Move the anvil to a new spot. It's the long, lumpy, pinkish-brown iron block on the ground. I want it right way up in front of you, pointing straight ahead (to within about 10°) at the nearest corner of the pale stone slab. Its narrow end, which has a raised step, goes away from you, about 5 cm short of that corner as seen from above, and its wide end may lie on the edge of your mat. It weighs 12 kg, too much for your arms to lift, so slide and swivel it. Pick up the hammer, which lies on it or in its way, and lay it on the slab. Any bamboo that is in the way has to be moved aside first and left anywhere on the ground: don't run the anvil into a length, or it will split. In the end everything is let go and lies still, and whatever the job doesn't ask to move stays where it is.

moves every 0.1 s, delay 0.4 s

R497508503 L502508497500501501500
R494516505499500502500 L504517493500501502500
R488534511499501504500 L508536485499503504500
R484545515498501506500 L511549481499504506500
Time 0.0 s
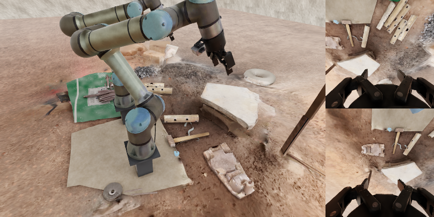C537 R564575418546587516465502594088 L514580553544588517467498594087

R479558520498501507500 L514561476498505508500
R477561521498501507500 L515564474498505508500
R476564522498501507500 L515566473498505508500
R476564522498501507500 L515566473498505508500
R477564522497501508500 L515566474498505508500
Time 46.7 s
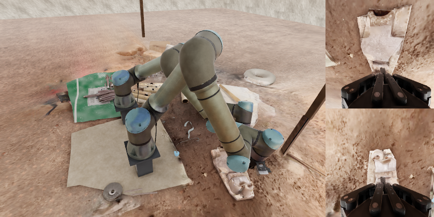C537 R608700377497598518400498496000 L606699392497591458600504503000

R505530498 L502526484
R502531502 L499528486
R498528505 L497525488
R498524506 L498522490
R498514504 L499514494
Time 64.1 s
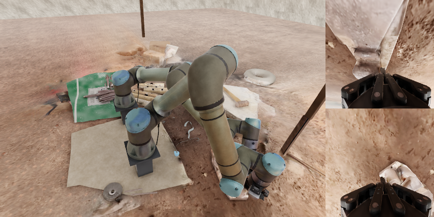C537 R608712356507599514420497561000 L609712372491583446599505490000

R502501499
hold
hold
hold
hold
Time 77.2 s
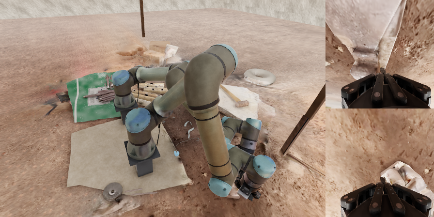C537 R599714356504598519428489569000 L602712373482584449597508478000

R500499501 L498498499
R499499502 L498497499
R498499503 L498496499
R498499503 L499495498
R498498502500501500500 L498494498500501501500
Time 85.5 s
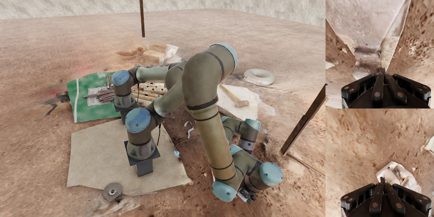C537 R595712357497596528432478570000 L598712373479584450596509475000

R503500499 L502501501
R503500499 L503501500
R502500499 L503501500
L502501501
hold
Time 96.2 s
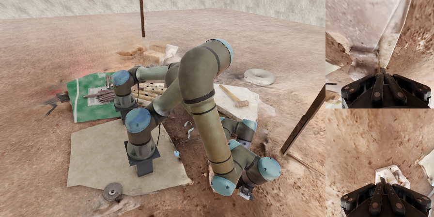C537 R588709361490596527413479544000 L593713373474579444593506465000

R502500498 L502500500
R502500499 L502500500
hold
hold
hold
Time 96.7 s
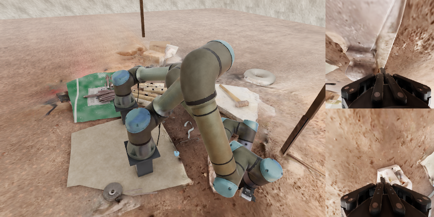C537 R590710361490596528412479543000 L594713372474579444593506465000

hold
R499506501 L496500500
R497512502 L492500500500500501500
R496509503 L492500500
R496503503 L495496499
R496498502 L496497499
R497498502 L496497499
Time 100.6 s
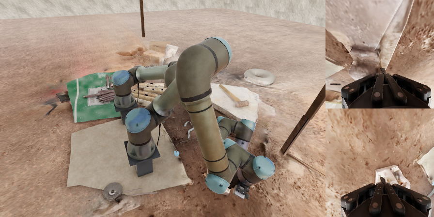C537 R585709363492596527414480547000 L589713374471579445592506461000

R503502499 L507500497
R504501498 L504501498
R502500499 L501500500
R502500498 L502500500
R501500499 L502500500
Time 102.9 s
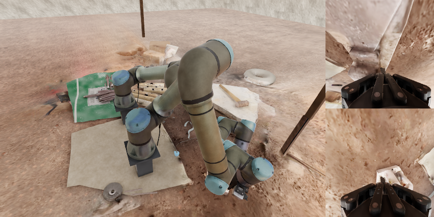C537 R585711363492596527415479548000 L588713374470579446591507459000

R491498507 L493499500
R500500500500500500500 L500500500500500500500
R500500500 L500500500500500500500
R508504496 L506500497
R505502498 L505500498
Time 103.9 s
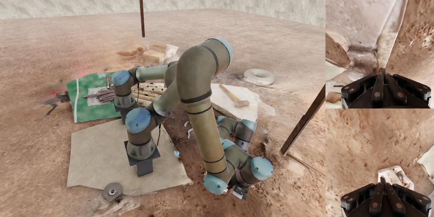C537 R584711363493596527416479550000 L588713374470579447590506457000

hold
hold
hold
R508503498505501501500 L499499500501500501500
R516505496509501502500 L498498501502501502500
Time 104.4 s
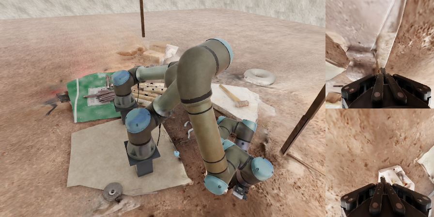C537 R584711362493596527416479550000 L589713374470579447590506457000

R518513495513502503500 L497497500503501503500
R513518497514503503500 L496497500503501503500
R505524499514503504500 L497499499502500502500
R501525501513503503500
R498524502511502503500
R498522502510502502500
R497513502506501502500 L499500499
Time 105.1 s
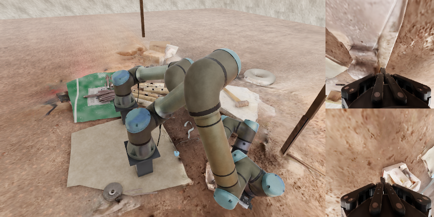C537 R590716361490590543419468548000 L588712374466580450589510456000

R496507502 L498500500
R496501502
R496501502
R496500502 L500497500
R497500501 L499497500
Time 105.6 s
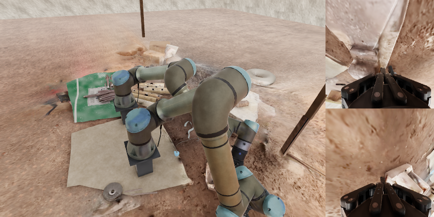C537 R590724362488582556421458545000 L587712374466580450589511456000

L499498500
hold
hold
hold
hold
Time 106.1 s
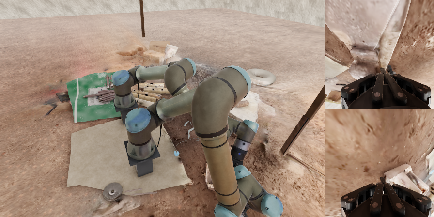C537 R588725363488582556422458545000 L587712374466580450589511456000

hold
hold
R499499500
R499499501
R498500501
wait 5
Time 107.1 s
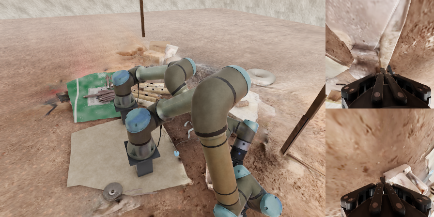C537 R588725363488582556421458545000 L587712374466580450589511456000

R499500501 L499500501
hold
R499499501
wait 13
R497500503 L498499500
R495499504501501499500 L497498500500501500500
R494498505 L495498501
R492498505502502500500 L495499501500502501500
R500500500500500500500 L500500500500500500500
R500500500 L500500500
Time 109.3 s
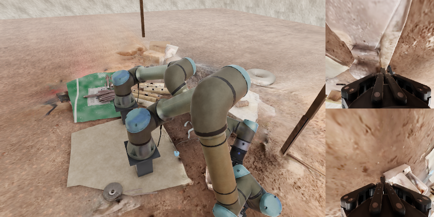C537 R587724363489582556421459546000 L586712375466580450589511456000

R505504499 L506502498
R505503499 L503503499
R504502499 L504503499
R502501500 L501503500
R502501500 L501503500
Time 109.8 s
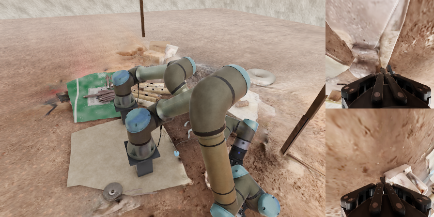C537 R587724363490582556421459546000 L586711374466580450589510456000

R502501500 L500502500
R501500501 L499503501
L499503501
L499503501
L499503501
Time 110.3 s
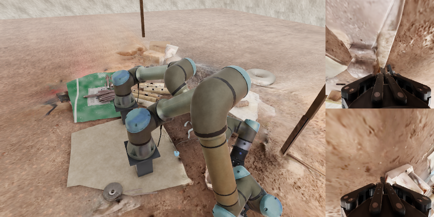C537 R589725362490582556421460546000 L588711374466580450589510456000

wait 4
R496501501500500501500 L498502501
R492501502 L496504502
R491501503 L496504502
R494499502 L497500501
R497498501 L497497500
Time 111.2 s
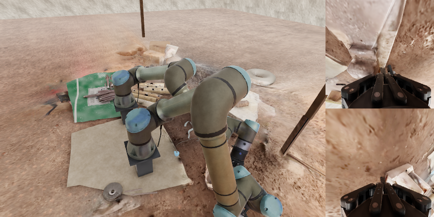C537 R589725363490582556421459546000 L588712374466580451589510456000

R497498501 L497496499
R496498502500501501500 L497496499499501500500
R495497502 L496496499
R493496503501502501500 L495496500499502500500
R492497503501502500500 L494496500500502500500
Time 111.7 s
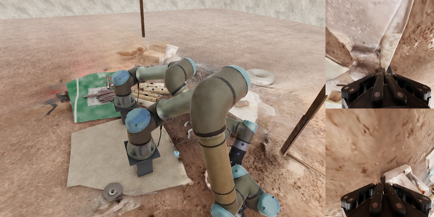C537 R587725364490582556421459546000 L586714375466580451589511456000

R492497503 L494497500500503500500
R492498504501502500500 L494498500
R492497504502502500500 L494498501499502501500
R492497504502503500500 L493498501
R492497505 L493498501499502501500
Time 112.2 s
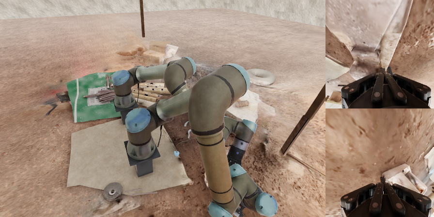C537 R586724364491582556422459548000 L585713376465580451588510454000

R492498505501502501500 L493498501499502501500
R500500500500500500500 L500500500500500500500
L500500500
R497499501 L503500498
R500498499 L505498496
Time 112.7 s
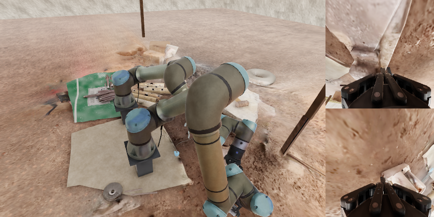C537 R584723365494582557424459550000 L584713376464579451587510452000

R501498499 L505498496
R501499498 L502500498
R502499498 L502499498
R501499498 L502499499
hold
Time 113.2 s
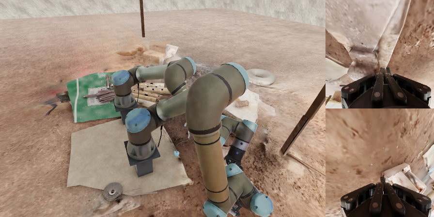C537 R584723365494581558424459550000 L585713376464579451587510452000

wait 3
R499503499 L498498498500501500500
R498507499500499501500 L496496498500502501500
R498507500 L495497498
R498503501 L497496499
R498500503 L498497499
R498499503 L498497500
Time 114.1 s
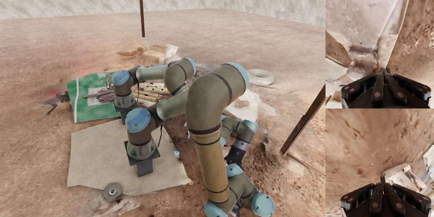C537 R584723364494582558424459550000 L585713376464579451587510452000

R498499502 L497497499
R498498502 L497497499
R497498503500501500500 L497496499
R496498503 L497496500
R494498504500502500500 L496497500500501500500
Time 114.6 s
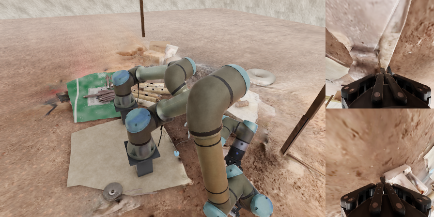C537 R583724364493582558423459549000 L584713376462579452586511451000

R493498505 L495498501
R492498505501502501500 L495498501500502500500
R492498505 L494498501499502500500
R492498505502502501500 L494499501499503501500
R492498506501502501500 L494499501
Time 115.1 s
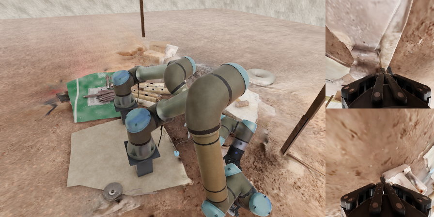C537 R583724365495582557424460551000 L583713376463579452586511451000

R492498506 L494499501500502501500
R492499506501502501500 L494500501
R500500500500500500500 L500500500
R500500500 L500500500
R506503497
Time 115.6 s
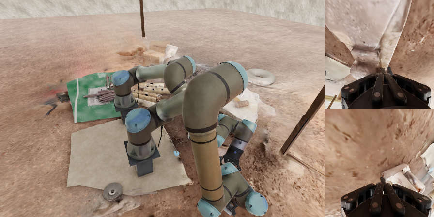C537 R581723365497582557425460553000 L581712377461579452585510448000

R504502499 L501498499
R504502498 L501500499
R502500500 L502500499
R502500500 L502500499
R501500500 L501500499
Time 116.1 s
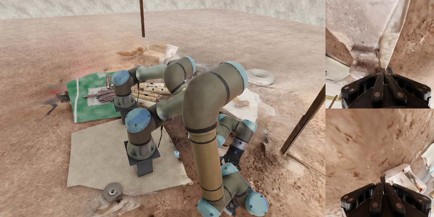C537 R582723364497582557425460553000 L581712377460579452584511447000

hold
hold
hold
hold
R497503503501500501500 L500500499500499500500
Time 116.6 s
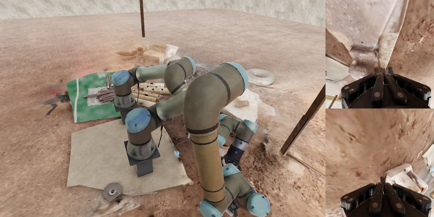C537 R583723364497582557425460553000 L582712377460579452584511447000

R494506505 L499500498501498500500
R494505505 L498500499
R496502503 L498499500
R497499502 L499498501
R497499501 L499498501
R498498501 L498498501
R498498502 L498497500
R497498502 L498497500
R496498503 L497497500499501500500
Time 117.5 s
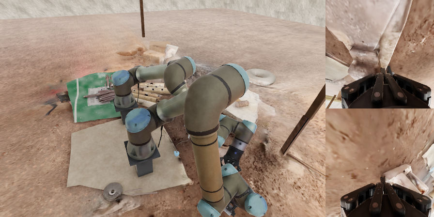C537 R581724366496581558426459553000 L581713377461579453585511449000

R494498503501501501500 L496497501
R493497504 L496497501
R493497504501502501500 L496498502499502500500
R493498504 L496498502
R493498504 L495499502
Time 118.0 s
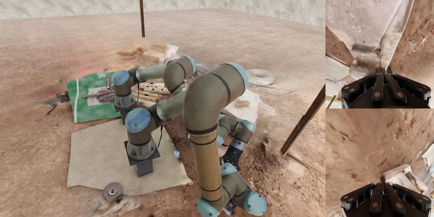C537 R581724366497582558426460553000 L581713377461579452585511448000

R493499505501501501500 L495499502500501501500
R493498505 L495499502
R493498505501502501500 L495499502500502501500
R493498505 L495499502
R493499504501502501500 L495500502500502501500
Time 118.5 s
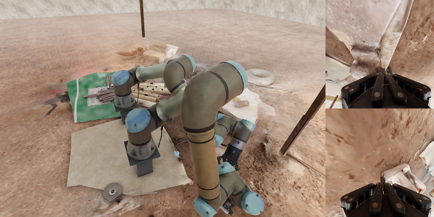C537 R579723366498581558427459554000 L579712378461578452584509447000

R493499505 L495500502
R492499505501502501500 L495500502499502501500
R500500500500500500500 L500500500500500500500
R500500500
R506502497 L505501497
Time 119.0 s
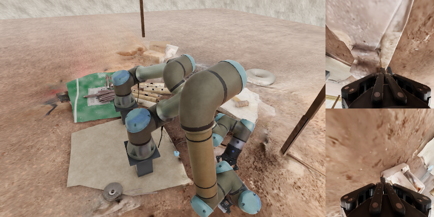C537 R578722367499581558428459556000 L578712378459578453583510445000

R504501498 L504500497
R504501498 L504500498
R502500499 L502500499
R502500498 L502500499
L502501499
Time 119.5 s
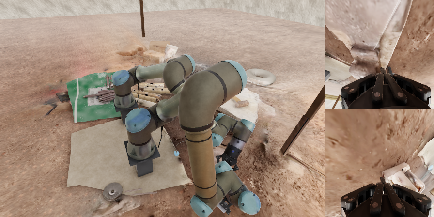C537 R578722367500581558428459556000 L579712378459578452583510445000

hold
hold
hold
hold
R497503500 L498500502
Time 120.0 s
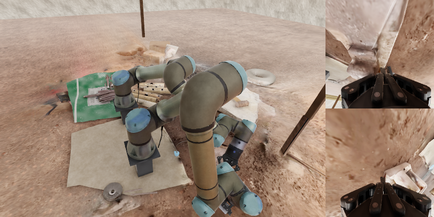C537 R579722366500581558428459556000 L579712377459578453583510444000

R494506501500500501500 L496501503501501500500
R494505502 L495501503
R495502503 L497498502
R497499503 L497497501
R497498503 L497497501
R497497502 L497497500
R496497502 L496498501499501500500
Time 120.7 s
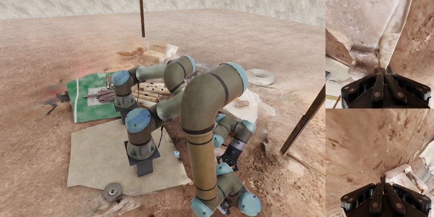C537 R578724367499581559429458556000 L578713378458578454582511444000

R495498503500501500500 L495498501500502501500
R494498503 L495498501
R494498504500502501500 L495499502500502502500
R500500500500500500500 L500500500500500500500
R500500500 L500500500
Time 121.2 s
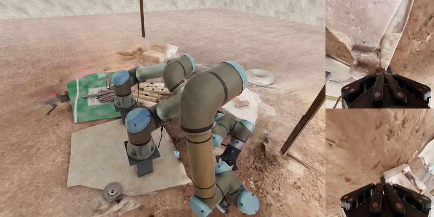C537 R577723367499581558428459557000 L578712379459578453582510443000

R506502497 L506501496
R504501498 L504499498
R504501498 L505498496
R501500499 L501500499
R502500499 L502500499
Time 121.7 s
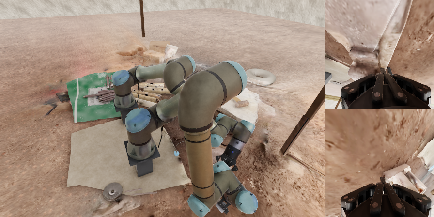C537 R576723367500581558429459557000 L578713379458578454581510443000

R501500499
hold
hold
hold
hold
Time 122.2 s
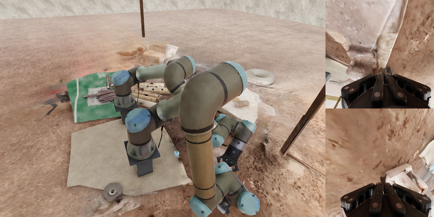C537 R578723366500581558429459557000 L579713378458578454582510443000

R497501501 L498499500
R495502503500501501500 L495498501500501501500
R494502503 L494498502
R496500503 L496496501
R497499502 L497497500
R498499502 L498497500
R499499501 L497497500
R498499502 L497497500
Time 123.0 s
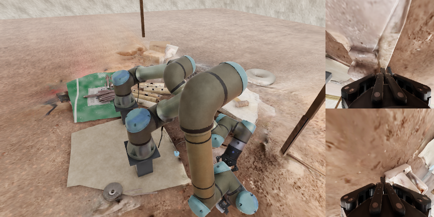C537 R576724367500581558430459558000 L578713379457578454581511442000

R497498503 L497497500
R496497503 L496498500500501501500
R495497504501501500500 L495498501
R494498504 L495498501500502501500
R493498504501502501500 L495499501
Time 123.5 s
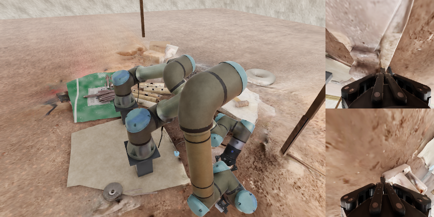C537 R576724368500582558429459558000 L577713379457578454581510442000

R493498505 L494499502500502501500
R493498505500502501500 L494499502
R500500500500500500500 L500500500500500500500
R500500500 L500500500
R506503497 L502500499
